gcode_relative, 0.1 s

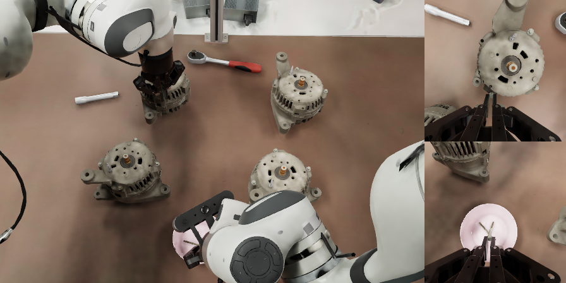R 265 18 74, 36 22 -91, 52 -86 0, 8. L 631 140 134, 0 1 -100, 54 -84 0, 8. Camera 0 0 911, 53 1 -84, 2 -100 0

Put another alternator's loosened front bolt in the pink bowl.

T1 G91 G1 X0.0 Y0.0 Z0.0 A0.0 B0.0 C0.0 S48.2
T2 G91 G1 X0.0 Y0.0 Z0.0 A0.0 B0.0 C0.0 S0.0
